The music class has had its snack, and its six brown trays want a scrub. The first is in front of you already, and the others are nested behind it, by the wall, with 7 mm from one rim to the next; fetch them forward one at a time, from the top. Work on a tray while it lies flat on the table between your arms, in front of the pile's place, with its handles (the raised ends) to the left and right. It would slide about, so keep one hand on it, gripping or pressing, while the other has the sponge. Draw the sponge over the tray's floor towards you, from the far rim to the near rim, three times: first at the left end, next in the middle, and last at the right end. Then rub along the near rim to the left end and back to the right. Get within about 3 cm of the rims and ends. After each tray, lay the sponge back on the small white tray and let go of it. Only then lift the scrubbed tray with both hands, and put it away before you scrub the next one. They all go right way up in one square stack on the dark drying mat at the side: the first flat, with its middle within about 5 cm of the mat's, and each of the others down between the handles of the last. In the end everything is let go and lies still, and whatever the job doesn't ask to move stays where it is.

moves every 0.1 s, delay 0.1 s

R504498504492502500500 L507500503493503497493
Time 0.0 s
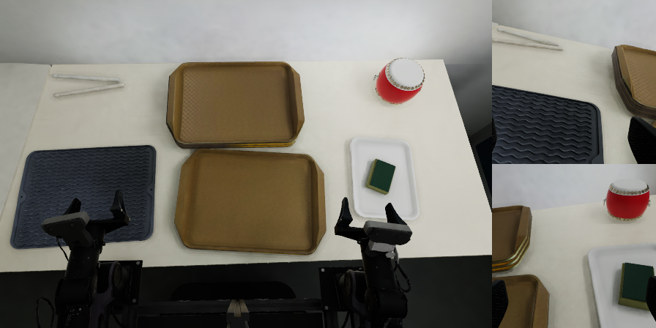C569 R574682297508530595599505490100 L412688301490530595598485515100

R509496508485505500500 L514500506487507495493
R513494514480506501500 L520497509482509493490
R515495518479507501500 L523495510481510493493
R517499521478507501500 L525497512480510493489
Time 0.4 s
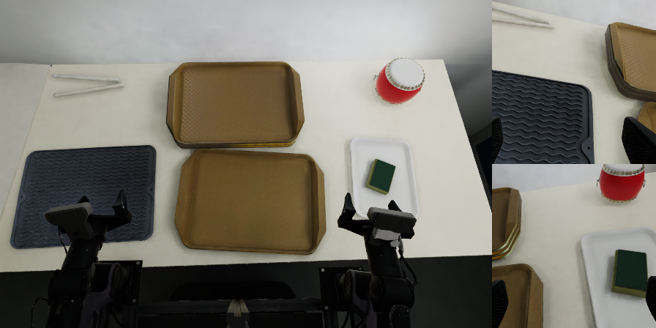C569 R577681301513548587598505483100 L417689302499547588598483510088

R518503523478506502500 L526500512479509494492
R519508526478506503500 L528502513479509495490
R519512528478505504500 L529504514479508496493
R521517528478505504500 L530506514479507498489
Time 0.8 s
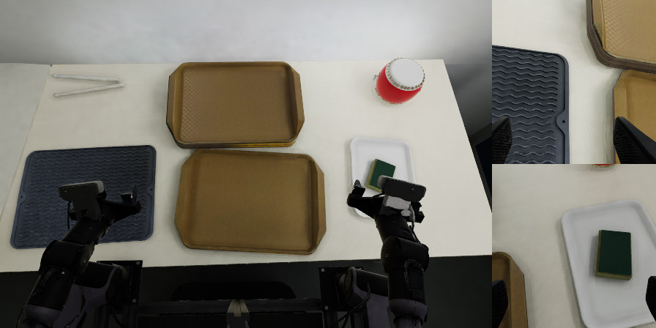C569 R584683309517569570596503474100 L426690306512568573598479504074

R522521527479505504500 L531508514479507500492
R523525525481505504500 L533511513479507501489
R522527524482505504500 L535514512479507502492
R522529521483504504500 L536517510479507503490
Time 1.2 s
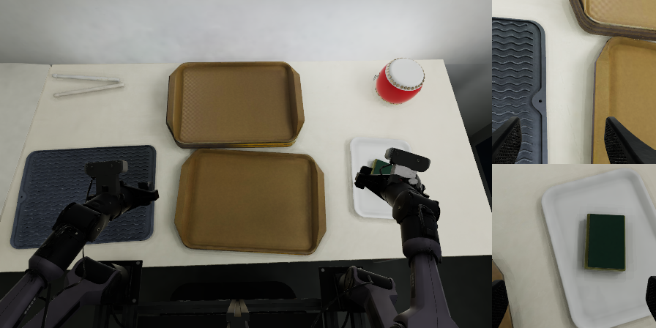C569 R592692318515585550594503467100 L437694310515584552598482499060

R522530519484504504500 L537518508480506503493
R515521511489502502500 L525512504487503502500
R513520508490501502500 L523512502488503502493
R513520507491501502500 L522512501489502502493
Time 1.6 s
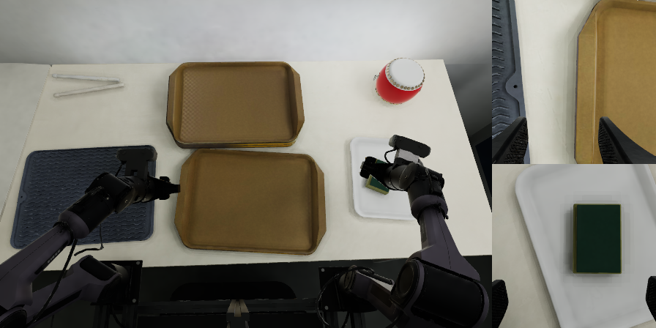C569 R597700322513592537593502462100 L446700311513593534599487496050

R513521508490501502500 L523513501489503503500
R509514505493501501500 L516508501492501502500
R507512504494500501500 L509503501496500501500
R507512502495501501500 L505500501
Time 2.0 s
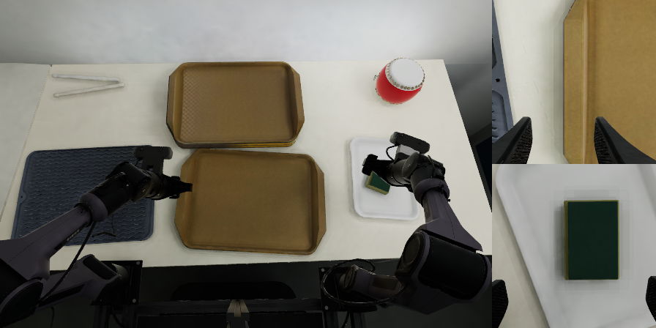C569 R600705325511595530592502461100 L451704311511596525599490494047

R507512502495501501500 L503499500
R507511502496501501500 L503499501
R506510502496500501500 L503499501
R506509502496500501500 L502499501
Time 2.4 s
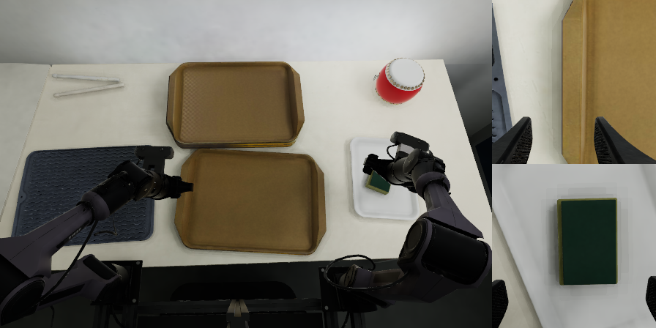C569 R602709325510596526591502459100 L451704311511596525599490494047

R505509502496500501500
R504508501496500501500
R503506500
R502503500
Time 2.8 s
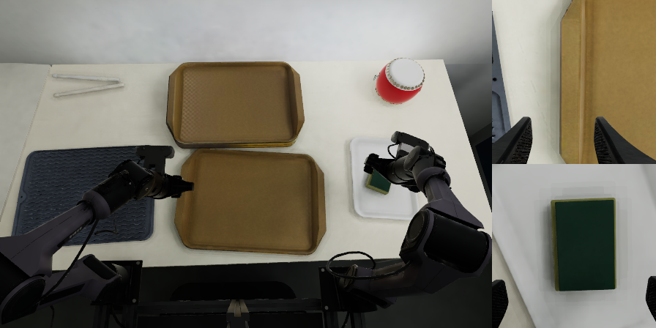C569 R603711326509597523591502458100 L452704312511596525599490495047

R502502500
R502501500
R502501499
R501501499
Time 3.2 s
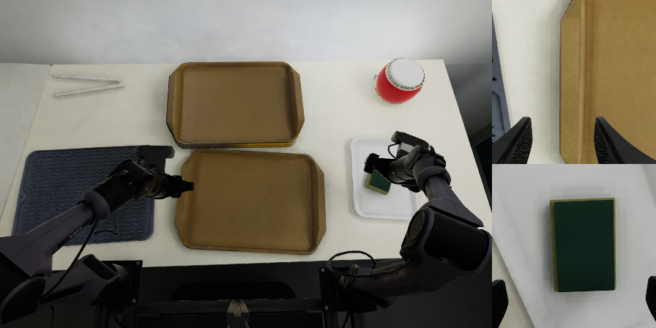C569 R603711326508597523591502458100 L452704312511596525599490495047

hold
hold
hold
hold
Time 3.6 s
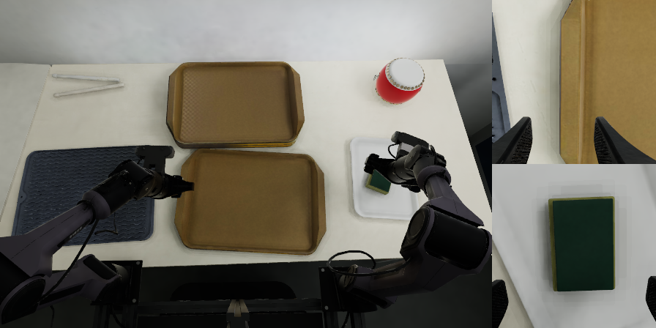C569 R603712326508597522591501459100 L452704312511596525599490495047

hold
R502511498500499500491 L503511502
R503522496500499500491 L506523505
R504530495500499500489 L508532508
R503534495501500500492 L508536508
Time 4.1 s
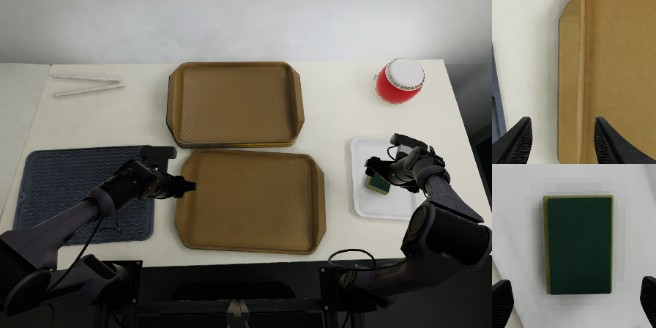C569 R605717325509597521592500461088 L453709312511597523599490496047

R502534497 L507536508
R502533499 L507535508
R501522500 L505536506
R500511500 L504536504502502499500
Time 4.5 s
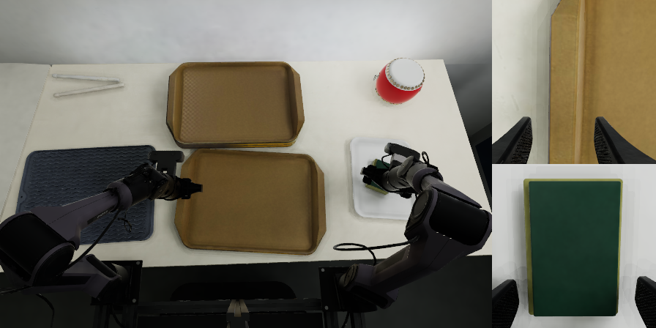C569 R605727324508597521592500462084 L455721315510597523599490496047

R499504500 L502524501
R499502499 L501512500
R499502498 L500504500
R499502498 L499502500
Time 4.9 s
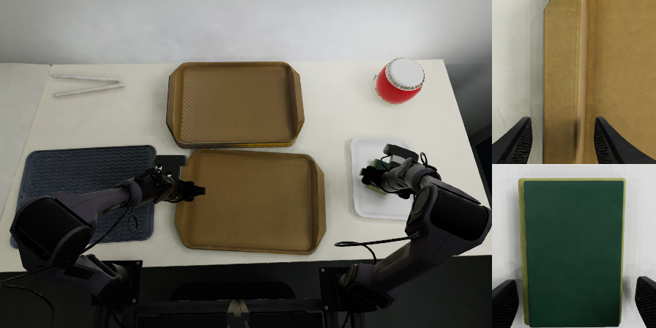C569 R605728324508597522592501461084 L456727315511596524599489496047

L499502499
L499502499
L499502499
hold
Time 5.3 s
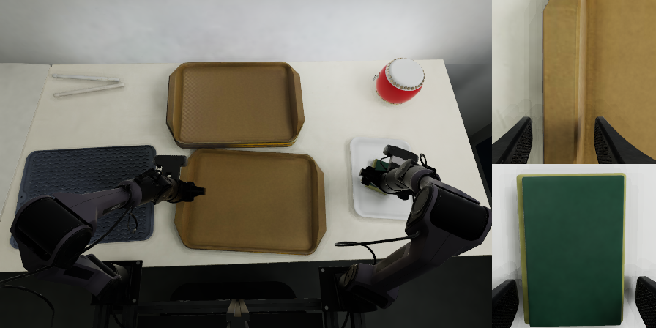C569 R605728324508597522592501460084 L456727315512596524599489495047

R500500500499500500460 L500500500500500500460
R500500500499500500460 L500500500500500500460
R500500500500500500460 L500500500500500500469
R500499500500500500460 L500500500500500500474
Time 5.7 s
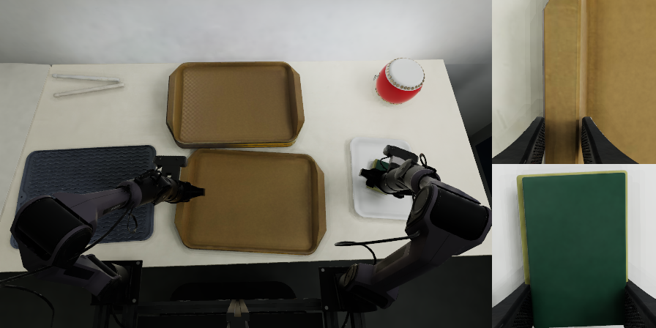C569 R605728324508597522592501460056 L456727315512596524599489494027

R500499501500500500460 L500500500500500500474
R500499500500500500460 L500500500500500500474
R499486500500498500490 L500501500
R498472500500497500490 L500503500
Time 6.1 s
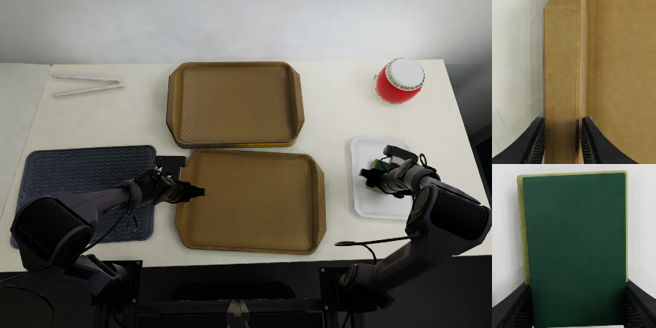C569 R605728324508597522592501460056 L456727315512596524599489494027

R485471502500491500490 L500503500
R474477505500486499490 L500503500
R465485506501482499490 L500503500
R460489506501480499490 L500503500
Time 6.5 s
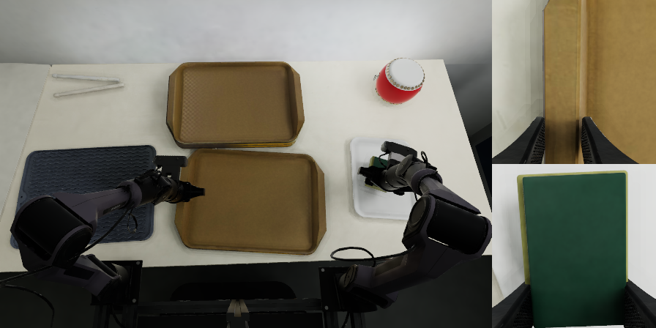C569 R599721325505597522596501471056 L456727315512596525599489494027

R458491503501479500490 L500503500
R456492502500480500490 L500503499
R456492502500480500490 L500502499
R456493502500481500490 L500502499
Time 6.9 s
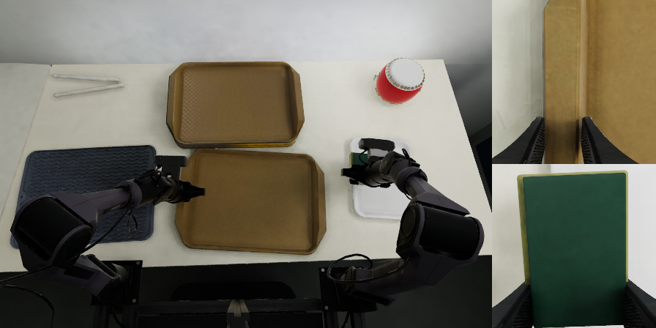C569 R585719327501597523600501494056 L456727315512596525599489494027

R456494502500480500490 L500502499
R456495502500480501490 L500502499
R456496503501480501490 L500502499
R456495505501481501490 L500502499
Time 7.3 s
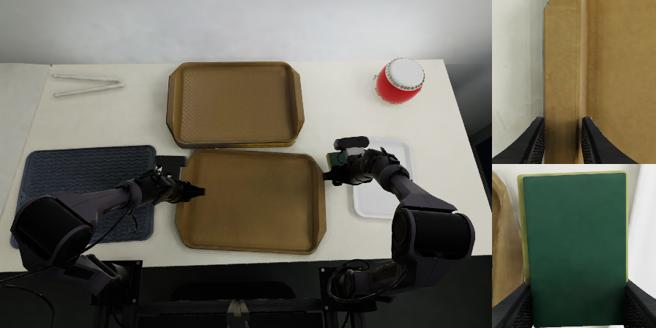C569 R571718327496598521599501516056 L456727315512596525599489494027

R455495507502481501490 L500502499
R455495506501481501490 L500502499
R455497505501481501490 L500502499
R456498504500481500490 L500502499
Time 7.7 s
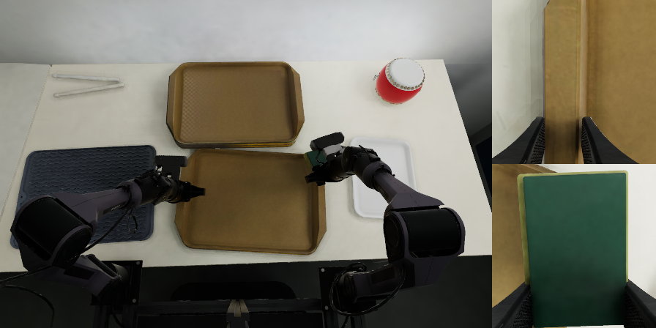C569 R557717329491597521593501537056 L456727315512596525599489494027

R455499504500481500490 L500502499
R455499504500481501490 L500502499
R456499504500480501490 L500502499
R456499504500480501490 L500502499
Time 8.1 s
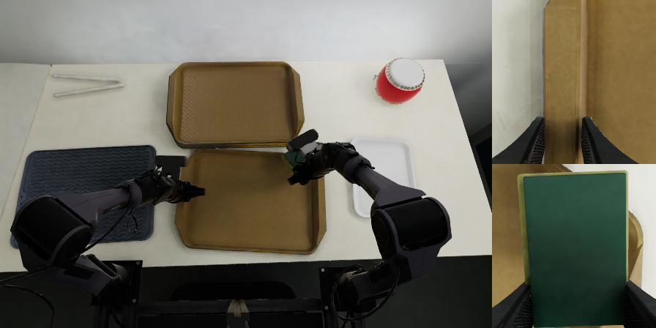C569 R543717331486597518583501556056 L456727315512596525599489494027

R455500504500480501490 L499502499
R455500503500481500490 L500502499
R455500503500481500490 L500502499
R455500503500481501490 L500502499
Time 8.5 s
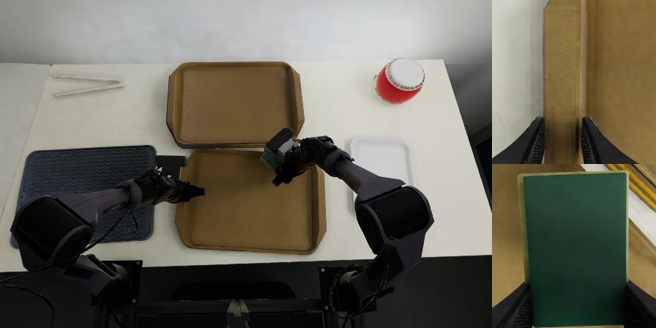C569 R528718333483597515569501573056 L456727315512596525599489494027

R455500503500480501490 L500502499
R455500502500480501490 L499502499
R455500502500480500490 L499502499
R455500501500480500490 L500502499
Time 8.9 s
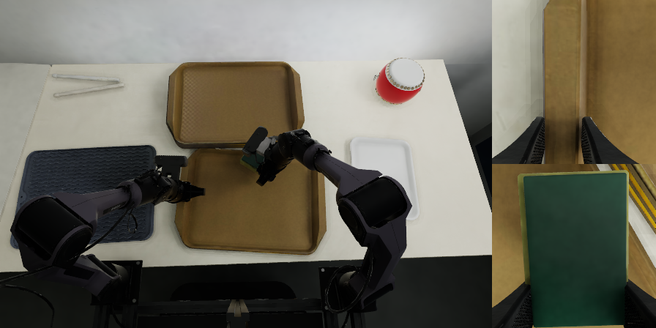C569 R514719335480597511551501586056 L456727315512596525599489494027

R455499501500480501490 L499502499
R456499501500480501490 L499502499
R456499502500480501490 L500502499
R456499501499481500490 L499502499
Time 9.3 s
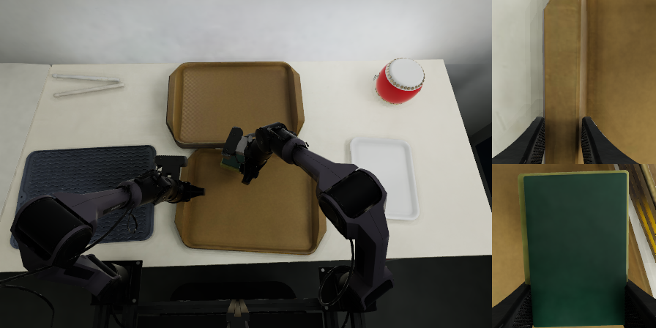C569 R500720337478597507531500595056 L456727315512596525599489494027

R469499499499487500490 L500502499
R473499498499487500490 L500502499
R475499499500487500490 L499502499
R475499500500486501490 L499502499
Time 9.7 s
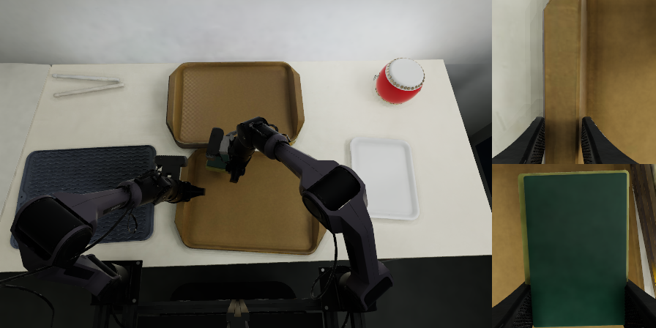C569 R491721338477597502516501599056 L456727315512596525599489494027

R482498499500490501490 L500502499
R489503498500493501490 L499502499
R493507498500496501490 L499502499
R493508499 L500502499
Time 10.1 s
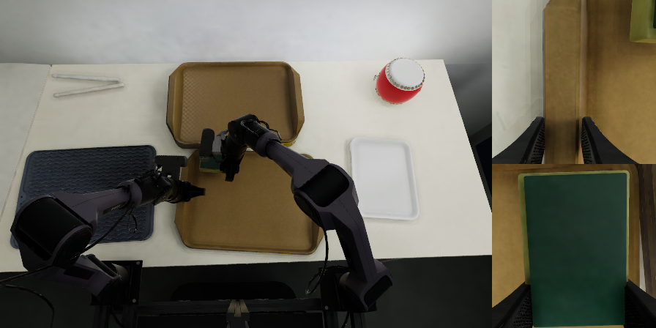C569 R487722338478597501508501600056 L456727315512596525599489494027

R492507499 L499502499
R491506501 L499502499
R491504502501498502490 L499502499
R491504502501498502490 L499502499
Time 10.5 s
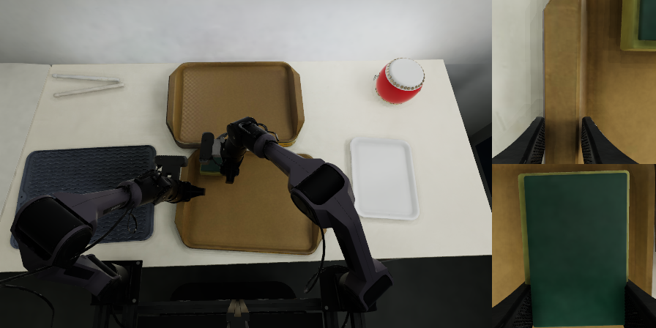C569 R487726337479598499507502600056 L456727315512596525599489494027

R491503502501498502490 L499502499
R492500501501498502490 L499502499
R492498501501499503490 L499502499
R492496501501499503490 L499502499
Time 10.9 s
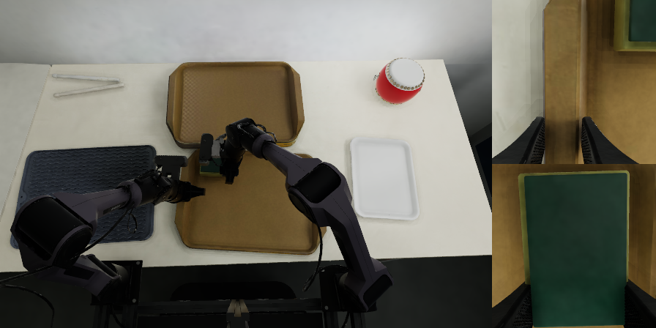C569 R487728338479598499505503600056 L456727315512596525599489494027

R493496501 L500502499
R494496501 L500502499
R494496501 L499502499
R495497501 L499502499
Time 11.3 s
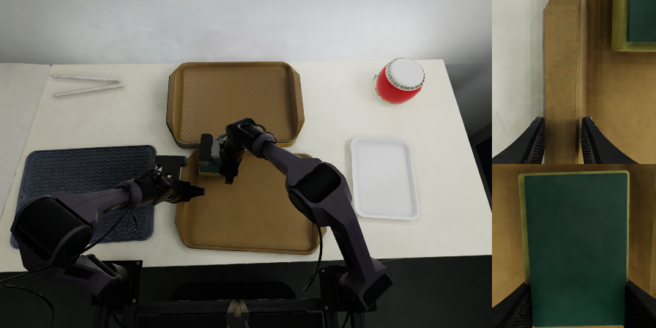C569 R486727338478597499505502600056 L456727315512596525599489494027

R496497501 L499502499
R497498500 L499502499
L500502499
L500502499
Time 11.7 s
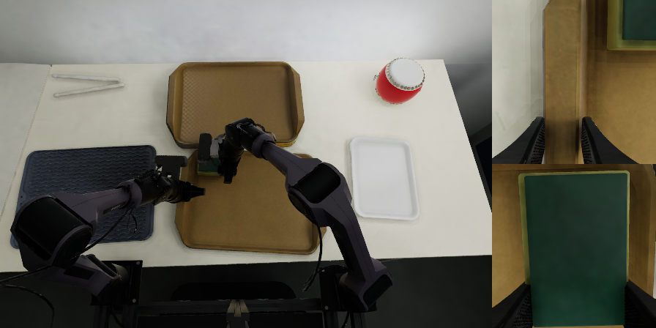C569 R485727338477597499505502600056 L456727315512596525599489494027

L499502499
L499502499
R500509502 L499502499
R499519505 L499502499
R499518489 L499502499
R500512472 L499502499
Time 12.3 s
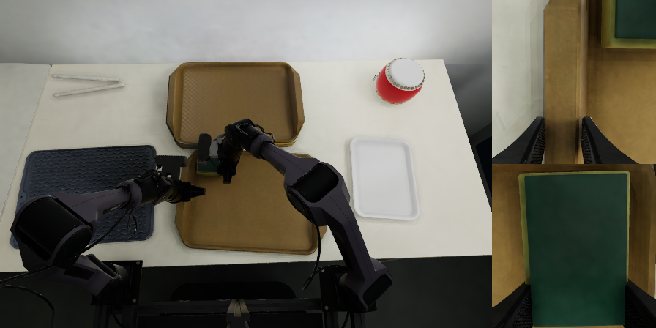C569 R484730338476597500505501600056 L456727315512596525599489494027

R501506462 L499502499
R501505453 L499502499
R503506450497501498490 L499502499
R503506452497501498490 L499502499
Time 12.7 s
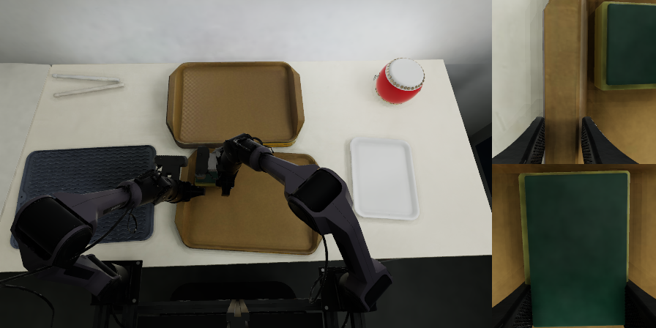C569 R483730327475597502504499600056 L456727315512596525599489494027

R504506452497501498490 L500502499
R505506451498501498490 L500502499
R505506453498501498490 L499502499
R505506452497501498490 L499502499
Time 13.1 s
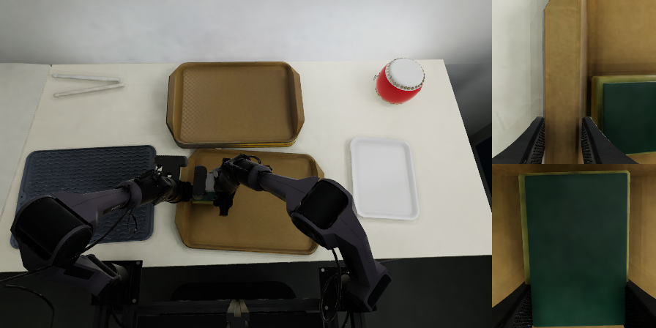C569 R482730313475597502504499600056 L456727315512596525599489494027

R506506452497501498490 L499502499
R506506453497502498490 L499502499
R507506453497502498490 L499502499
R507506452498501497490 L499502499
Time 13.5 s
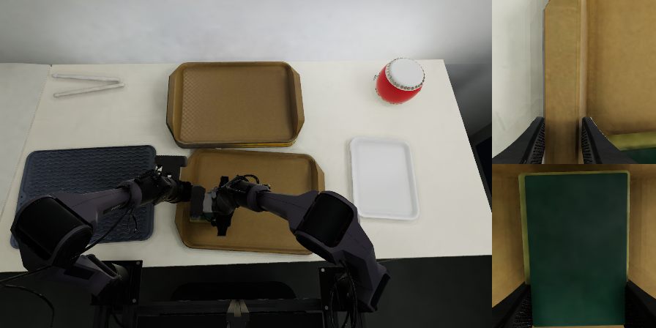C569 R480730299474597502504499600056 L456727315512596525599489494027

R507506454498501497490 L499502499
R508501468498501497490 L499502499
R510495483498500497490 L499502499
R518493505499500497490 L499502499
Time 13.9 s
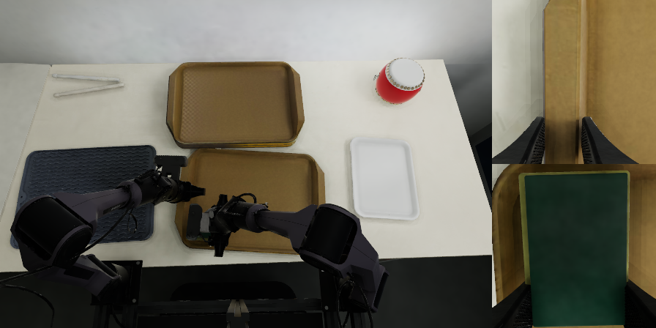C569 R480730289474596501507501600056 L456727315512596525599489494027

R525493520499499497490 L499502499
R528494528500499497490 L499502499
R530496532 L500502499
R530497532 L499502499
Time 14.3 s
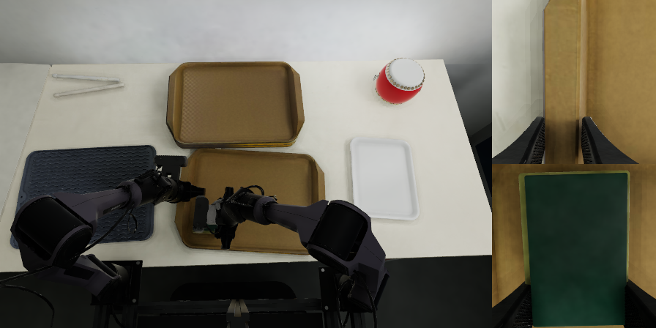C569 R486727297475597501505500600056 L456727315512596525599489494027

R529499529 L499502499
R529500530 L499502499
R528500531 L499502499
R526500530 L499502499
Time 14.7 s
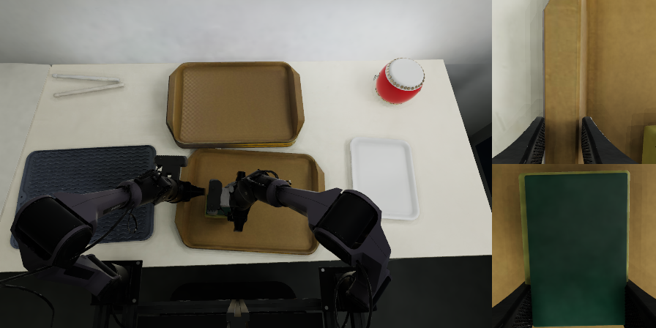C569 R494726308475597502505500600056 L456727315512596525599489494027

R525501531 L499502499
R526503531 L499502499
R525505529 L499502499
R526506530 L499502499
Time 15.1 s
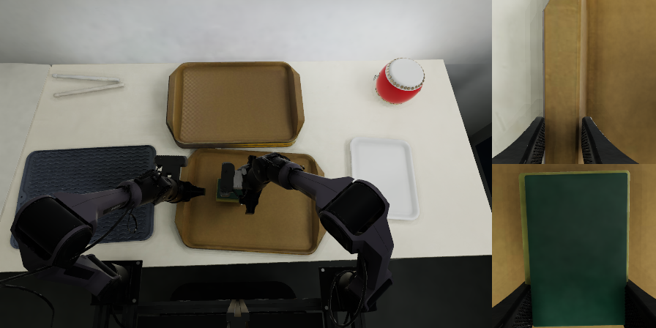C569 R502726320475597502505499600056 L456727315512596525599489494027

R526507530498499498490 L499502499
R525507529 L499502499
R525507529 L499502499
R527508530 L499502499
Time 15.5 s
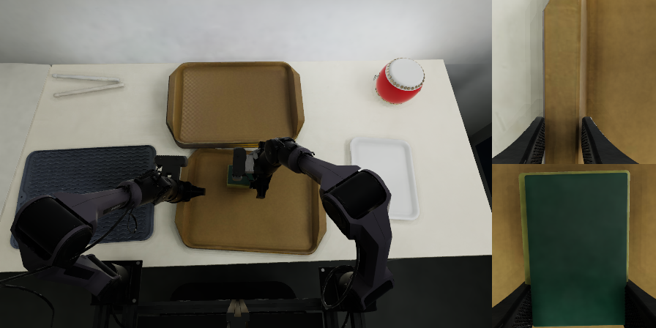C569 R509727331475597503505499600056 L456727315512596525599489494027

R526508529 L499502499
R518512516498499498490 L499502499
R510515504498499498490 L499502498
R506513483497499498490 L499502498
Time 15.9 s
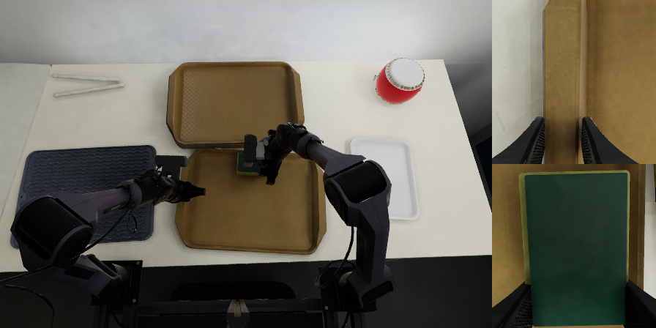C569 R515730338475597502506499600056 L456727315512596525599489494027

R504509467 L499502499
R503506457 L499502499
R503506450497499499490 L499502499
R503507446496499499490 L499502499
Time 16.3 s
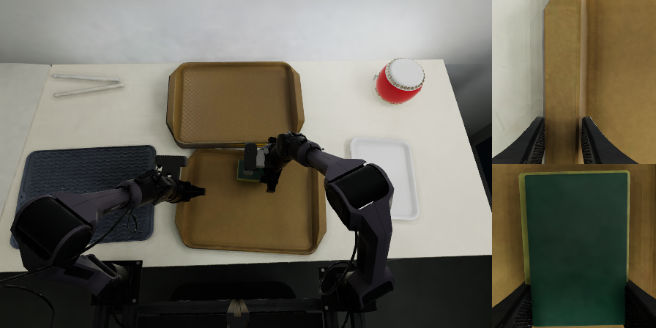C569 R515730330475597504506498600056 L456727315512596525599489494027

R504506448496499499490 L499502499
R504507448496499498490 L499502499
R504507447496499498490 L499502499
R505506448496500498490 L499502499
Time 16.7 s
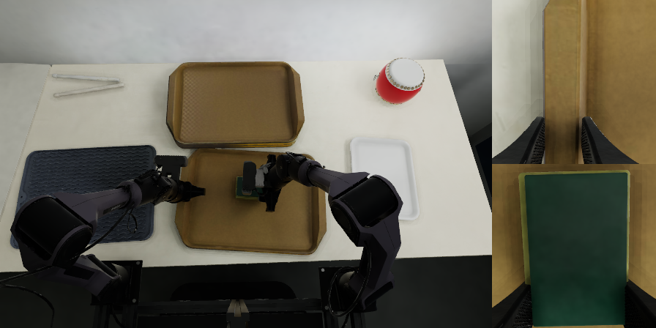C569 R514730316474597504505497600056 L456727315512596525599489494027

R505506447496500498490 L499502499
R506506446496500498490 L499502499
R506506448496500498490 L499502499
R507506450496501498490 L499502499
